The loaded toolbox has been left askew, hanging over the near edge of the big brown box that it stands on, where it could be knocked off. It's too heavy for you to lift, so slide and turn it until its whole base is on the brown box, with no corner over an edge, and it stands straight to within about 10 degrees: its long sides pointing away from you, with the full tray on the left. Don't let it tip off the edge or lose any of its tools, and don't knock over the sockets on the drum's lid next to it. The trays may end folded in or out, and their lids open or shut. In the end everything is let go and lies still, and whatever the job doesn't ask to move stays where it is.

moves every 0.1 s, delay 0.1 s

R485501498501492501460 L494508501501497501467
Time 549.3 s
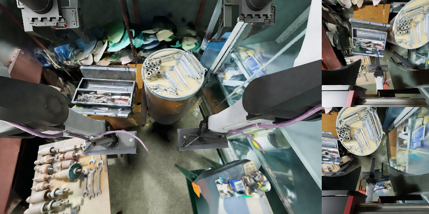C565 R559562344495588548600503506087 L431562338498588548600500505087

R470502497501485502460 L488515502502494501467
R470501497502485502470 L489513501502494501482
R464498497504482504493 L486511499503492502500
R460498496505480505495 L484511500505491503500
R465498495504483504500 L486508498504492502500
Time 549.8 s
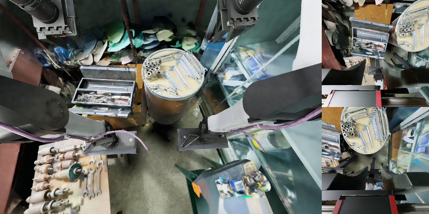C565 R550564344487588545598504521042 L428569340495587548599500510055

R463500496504481505500 L486511497504492502500
R460503497504479505500 L484513500505491503500
R466502496503482505500 L487510498504492502500
R464504496503481505500 L486511498503491502500
R460505498504479505500 L484513500504490503500
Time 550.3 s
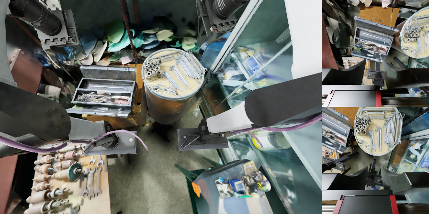C565 R536567344472587542590508544041 L422577341488585551598502520055

R466503497503482505500 L487510499504492503500
R466506497503481505500 L486512498503491502500
R463509500503479506500 L484513500505490503500
R467508498502481505500 L486510499504492503500
R466511499501480505500 L486512498503491502500
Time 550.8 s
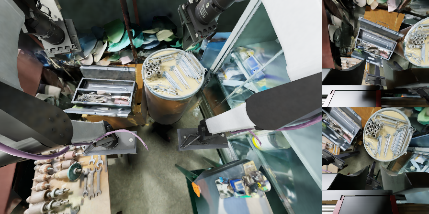C565 R524571345461584537578509562041 L418584342482583552596503529055

R462516502501478505500 L484513500504490503500
R468515501500481504500 L487509499504491502500
R467518500500480504500 L487512498503491502500
R465518502501478505500 L484513500505490503500
R469515500501481505500 L486510498504492503500
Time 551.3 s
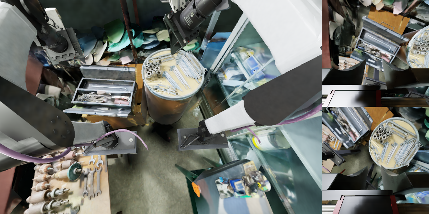C565 R513577347451582529562510578041 L413591343475581553593504537055

R469520501500479505500 L486512497503491503500
R466521502501477506500 L484512500504490503500
R470518501500480505500 L487509499504491503500
R470521500500479505500 L486513498503491502500
R468523502501477506500 L484515500504490503500
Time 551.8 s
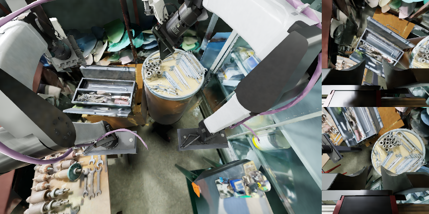C565 R502586349443580517542511590041 L409598343469579553589505546055

R472518500501480505500 L486511499503491502500
R471523499500478505500 L487514498502490502500
R469524502501476506500 L484517500503490503500
R474519501501480506500 L486516499502491502500
R472521502502479507500 L486520497501490501500
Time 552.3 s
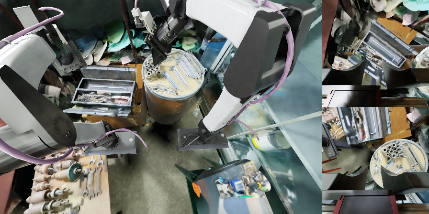C565 R494597351438579502520513597041 L405604345461575554584505554055

R470519505504477508500 L484522500502489502500
R473516503503480507500 L487519498501491501500
R472519505503478508500 L487521497500490501500
R470517507504476509500 L484521499502490502500
R472511507504480509500 L486518499501491502500
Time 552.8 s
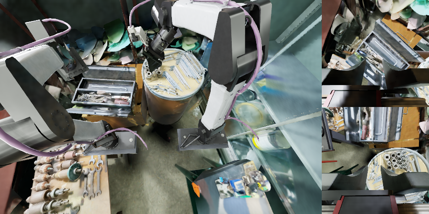C565 R486609353437577486494513599041 L400612346454571553578504563055

R472517504503479509500 L487521496500490501500
R472519505504477510500 L485521499502489502500
R475513505504480509500 L487518498502491501500
R475519504503479509500 L487522496501490501500
R473521505504477509500 L485522498502489502500
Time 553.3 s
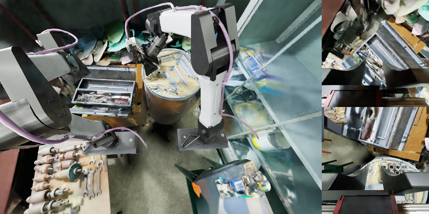C565 R480620355439575473473512595041 L397619346449570550572503569055

R475516505504481509500 L487518497501491502500
R477520502503480509500 L488520495500491501500
R478517502503481509500 L487517497501491502500
R477517505504481510500 L487518497501491501500
R481512502503486509500 L491515495500492501500
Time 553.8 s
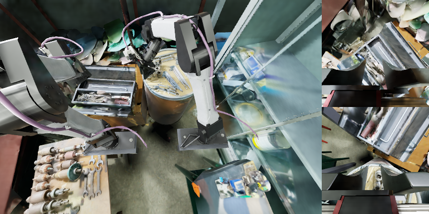C565 R475631356445572459449510586041 L393627347443567547566502575055

R482509501503488508500 L491511496500493501500
R483506501502489508500 L491509497501494501500
R483506500501490507500 L491510497501494501500
R485508499501491507500 L492510496500494501500
R486507499501492506500 L493509496500495501500
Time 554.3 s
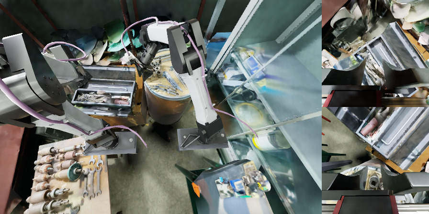C565 R473636357447571454440506580041 L392631347441566546562501579055

R486504499500493506500 L493507497500495501500
R485504499500493506500 L493507497500495501500
R486505499500493506500 L493508497500495501500
R487504499500494505500 L493506497500496501500
R488501498500496505500 L495505496499497501500
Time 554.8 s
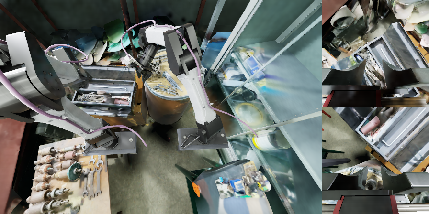C565 R472640357449571451434505575041 L391633347439566544559501580055

R488498498500497505500 L495503496500497501500
R489497498500498504500 L495502497500497501500
R489497498499499504500 L495502497500497501500
R490497498499499504500 L495502497
R491498498499499503500 L496501497
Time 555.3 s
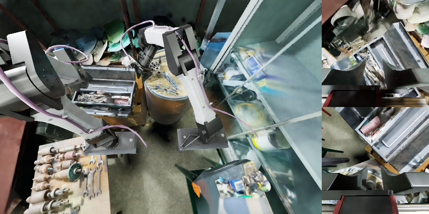C565 R470640357449570450432503573041 L390634347438565544558501581055

R495499498 L498501497
R498500499
hold
hold
hold
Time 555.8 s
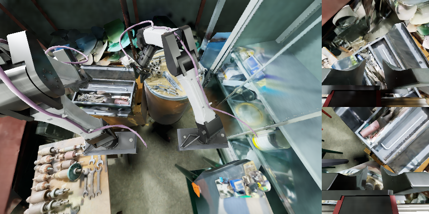C565 R469640356448569449431502573041 L390634346437565542557502582055

hold
R493498494503494498508 L495507503
R486497487506488496508 L490514506
R480500483509483494505 L488520507
R479505481511481493500 L488520509
R484515484512481492500 L488517512500502500500
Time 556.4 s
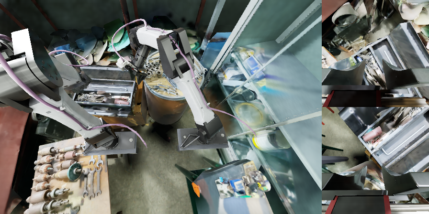C565 R463638351456572446423501564048 L387640346436565540555502584055

R489521487512481491500 L487515515
R495526491511483491500 L487514517501503501500
R499528495510486493500 L487512516501503501500
R502521499508491494500 L491507514501503501500
R504519502506495496500 L492506513501504501500
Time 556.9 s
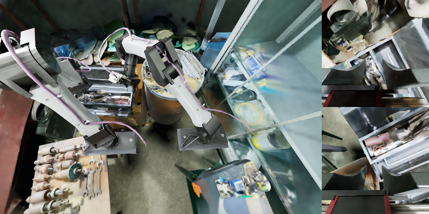C565 R457645344474580446411502545048 L383650347436566538553503585055

R506518500503497497500 L492505513502504501500
R507519498502498497500 L492505512502504501500
R508518495500499496500 L493504512501504501500
R507516494500499496500 L493501513501504501500
R506515494500499496500 L493501512501504501500
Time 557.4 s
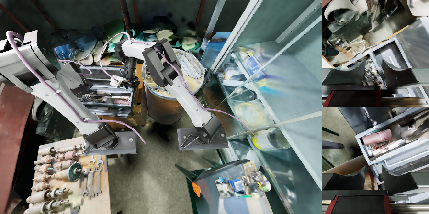C565 R456650345475582449410500543048 L380654348435566539553502585055

R507514494500499496500 L495500511501504501500
R507514494500500496500 L497501511501504500500
R507515495500500496500 L499503511500504500500
R507513495501500497500 L499504510500504500500
R506510496501500497500 L500502509500504500500
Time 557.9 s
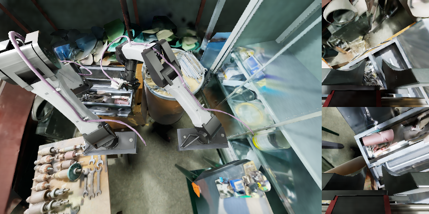C565 R456653344476582448409500542048 L379655349435565539553502585055

R508506496500500496500 L500501508500504500500
R505502498501500497500 L501501508500503500500
R505502499501500497500 L501501507500503500500
R505502499501500497500 L501501507500503500500
R505501499 L501501507500503500500
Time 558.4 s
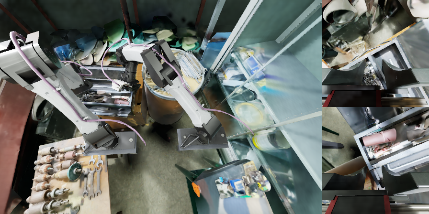C565 R457655343477582448409501542048 L379656350435565540554502584055

R504500499 L501500506
R502498500 L500499505
R499496501 L500498503
R498495501 L499498502
R498495501 L499497501
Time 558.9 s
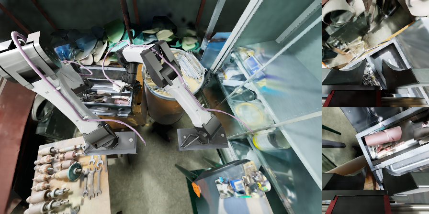C565 R458656342479583448409504542048 L379656351436565541555502583055

R498495501 L499497501
R498495501 L499498501
R498495501 L499497501
R498495501 L499498501
R498496501 L499498501
R498496501 L498498500
R499498501 L498498500
L499498501
L499498501
L499498501
R497501486495500501500 L497492515504502500500
R494503472491500501500 L496486529509504501500
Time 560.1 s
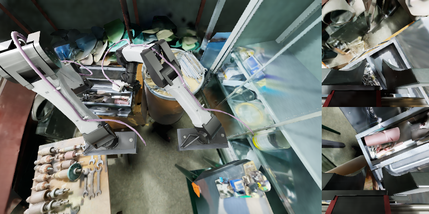C565 R458655342479583449409503542048 L379656351437566541555502583055

R494503473491500501500 L495486527509504501500
R492504463487499500500 L494481531511504502500
R489505451483499500500 L493473541515505502500
R487504448482499501500 L493472544516507502500
R486504445481500501500 L494471548516509502500
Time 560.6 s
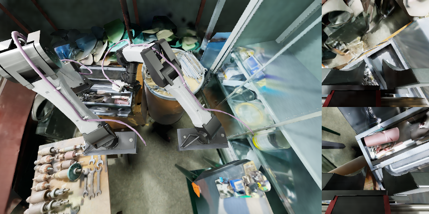C565 R458655342478583449410503544049 L379656353437566542556501583055

R484504443480500502500 L496472550516513502500
R482503441480501503500 L498473551515515501500
R482503441480501503500 L501474551515518501500
R481502441480501503500 L504475552515519500500
R481501441479501503500 L507476551515520499500
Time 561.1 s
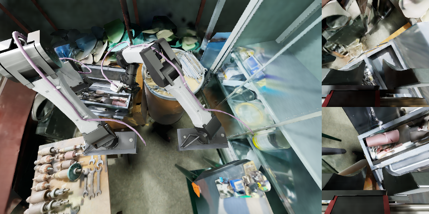C565 R456655338473579446412503548049 L378656356439565546561501579056

R481501441479501504500 L510476551514520499500
R481500442480501504500 L513477551514521498500
R481500442480501505500 L515478551514522498500
R480499442479501505500 L518479551514522497500
R480498441478501505500 L522480551514523496500
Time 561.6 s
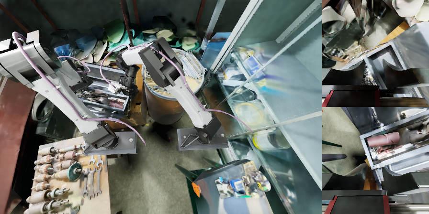C565 R453655334467576444415503553049 L377655359443565551568501573056

R481498441478500505500 L525481551514524495500
R481497441479500506500 L528483550514524494500
R481496442479500506500 L531483550513525494500
R482495442479500506500 L533484549513525493500
R482495442479500506500 L535485549513525493500
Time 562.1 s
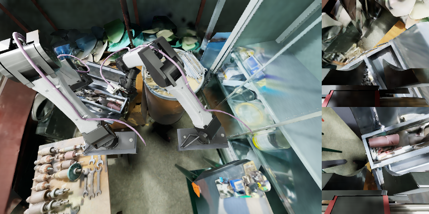C565 R451654330461572442418502558049 L378655363448565556574502567057

R483494443479501506500 L537486548513526493500
R484493444479501506500 L539487548513526492500
R484493444479501506500 L541487547512526492500
R485493444479501506500 L543488547512527491500
R485492444479500505500 L544488547512527491500
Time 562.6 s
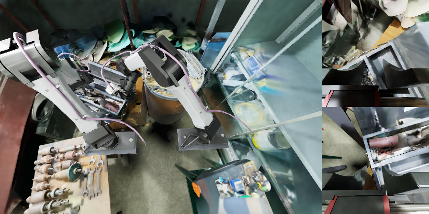C565 R449654327453567442423501564049 L379655365453565560580502560057

R486492444480500504500 L546489546512528491500
R486492444481499504500 L548489545512528490500
R486492444482499503500 L550490545512528490500
R487492445483499503500 L551490544511528490500
R487492446483498503500 L552491543511528490500
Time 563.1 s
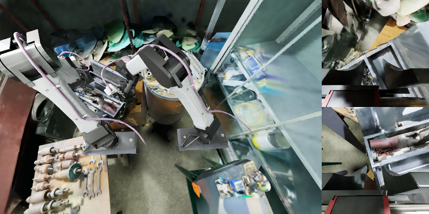C565 R447653323447564445428500570049 L380655368458565564585503553057

R489492446483498502500 L554491543511528489500
R489493447484498502500 L555492542511528489500
R489493447484498502500 L557492542511529489500
R489493447484497502500 L558492541510529489500
R489493448485497501500 L560493541510529488500
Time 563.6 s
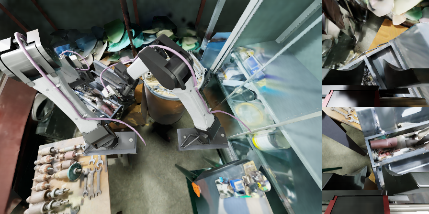C565 R444653320441563449434500575049 L381655370463565567589503546057

R489494449485496501500 L561493541510529488500
R489494450486496502500 L562493540510530488500
R489494450487496502500 L564494539510530487500
R489494451487496502500 L564494538510530487500
R489494452487496501500 L566494537510530487500
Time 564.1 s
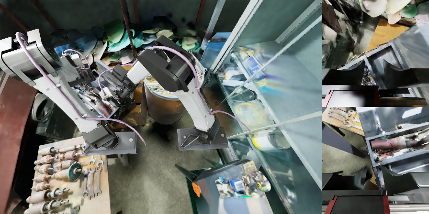C565 R442652316437562453440500580049 L383655373469565569592503539057

R491495454487494502500 L564494535509528487500
R491495455488494502500 L565495534509528486500
R490495455489495502500 L567495534509529486500
R491495456489494502500 L566495533509528486500
R490495455489494502500 L568495533509529486500
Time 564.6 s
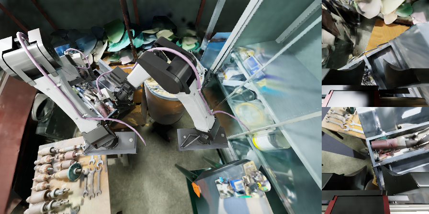C565 R440651314434563458447501585049 L385655375473565571595504532057

R491496457489492503500 L566495532509528486500
R496500468491494501500 L554498525507522488500
R499503478494495500500 L544501520505518490500
R501505484496497499500 L537502516504515491500
R501505485496497499500 L537502517504515491500
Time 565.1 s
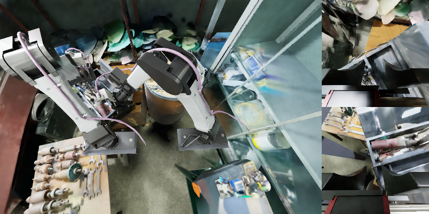C565 R439651314433563459449502586049 L385655375475565572596504529057

R503507489497498498500 L532503514504512492500
R504508494498500498500 L528504511503511493500
R505509497499500497500 L526504509503509493500
R506509499500501497500 L524504509502509494500
R505509503501502497500 L521505507502508494500
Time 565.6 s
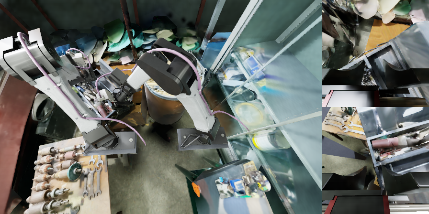C565 R440652313434563459449502586049 L385655375475565572596505529057

R506510505501503496500 L519505506502507495500
R507509507502503496500 L517506504501506495500
R507510509502503496500 L514506503501505496500
R507509508501503497500 L514506502501505496500
R506508507501503497500 L514506503501505496500
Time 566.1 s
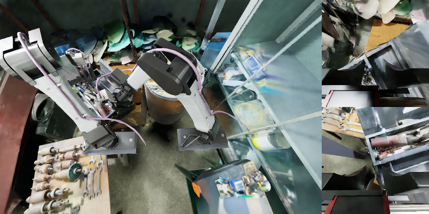C565 R440653314435565461450502587049 L385655375475565572596505529057

R506508505500502497500 L514506503501505496500
R506507505500502498500 L514506503501505496500
R505507504 L514506503501505496500
R505507504 L514506503501505496500
R504506504 L514506502501505496500
R504506503 L513506502501505496500
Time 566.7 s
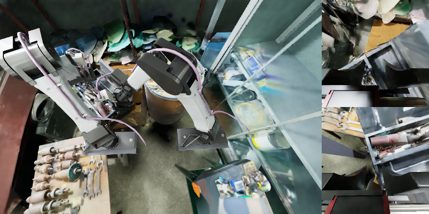C565 R441653315435566462451501587049 L385655375475565572596505529057

R503506502 L513506502500504496500
R502505500 L513506502500504496500
R501504500 L513506502501504496500
R501504499 L513506502501504496500
R501504499 L513506502500504496500
R501504499 L513506502500504496500
R501504499 L513506502501504496500
R501504499 L513506502501504496500
R501504499 L513506502500504496500
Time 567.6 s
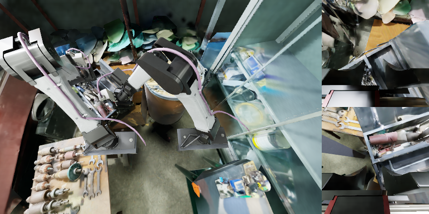C565 R442654316435566463452502588049 L385655375475565572596505529057

R501503499 L513506502500504496500
L513506502501504496500
L513506502501504496500
L513506502500504496500
R490497489498496501492 L520505507502510493504
R480493477495493503492 L526504512504516490500
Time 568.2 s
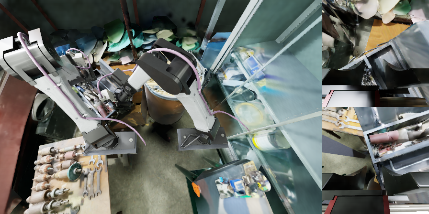C565 R442654315435566463452502588047 L385655375475565572596505529057

R477491475494492504495 L529503515505518489500
R475484466492489506500 L541500520506520487500
R477480460490487508500 L554498526508522485500
R476480458491487509500 L557498527508523485500
R476479456491488509500 L559498525507525485500
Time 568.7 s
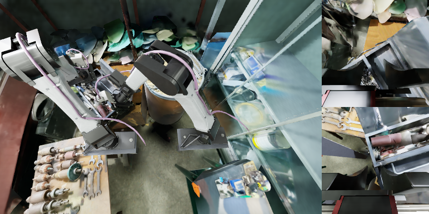C565 R440655313436566460451505587042 L387656376483565574598501521061

R476480456491489509500 L559498523507526486500
R476480455491490509500 L559498520506527486500
R477481456492490508500 L559498517505528487500
R478481456493491507500 L558498515505528487500
R479482458493491507500 L558498513505527487500
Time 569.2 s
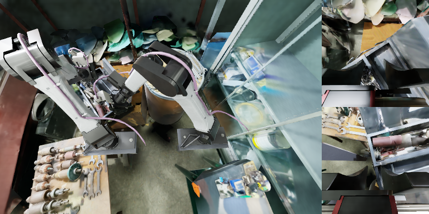C565 R437654312433564462454505589042 L390655379493564577600500509062

R479482458494491507500 L558498512505527487500
R479481460494492507500 L558498512505525487500
R479481460494492507500 L558498512505524486500
R480481461495492506500 L558498513504523486500
R480481462495491506500 L557497513504522486500
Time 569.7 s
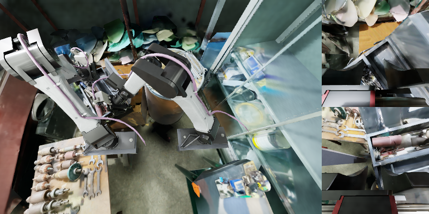C565 R435655312431564466459505591042 L391655380500563577600500500062

R479481463495491507500 L557497513504521486500
R479480463495491507500 L558497513504521487500
R479481464496492507500 L558497513505521487500
R478481464496492507500 L559497514504521487500
R478481465497492507500 L559497515504522487500
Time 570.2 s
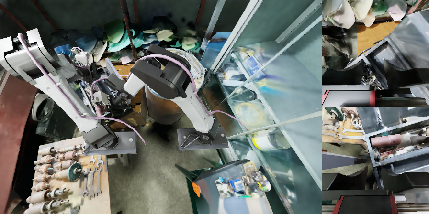C565 R434655312431565470465506593042 L392655381504563577600500495062

R477480466497492508500 L560497515504522487500
R477480466497492508500 L560496516505522488500
R478480467497492507500 L559496516505521488500
R478480468497492507500 L558495517505521488500
R478480470497493507500 L557495517505521489500
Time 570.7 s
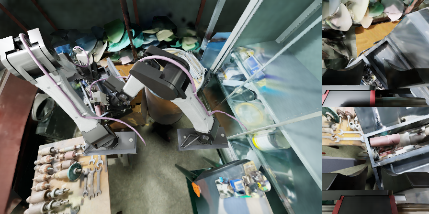C565 R432655312429566474470505595042 L394655382507563577600500491062

R477480474498494508500 L556494518505521489500
R477481477499495508500 L555494519505521490500
R477481483501497507500 L554494520505521491500
R477481489502498507500 L554494522505521491500
R477481497504500507500 L554494523505521491500
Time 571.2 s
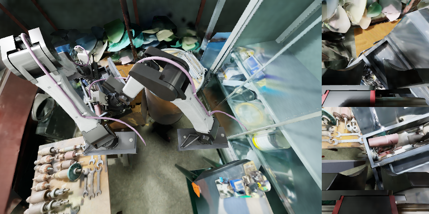C565 R431655313428566479475504597042 L395655383509564577599501487062

R477481504505502506500 L554494525506521492500
R479482510506505505500 L554494526506522492500
R480483517507507504500 L555494527506522492500
R481485521507509504500 L555494529506522492500
R484487523507510503500 L556495530506522492500
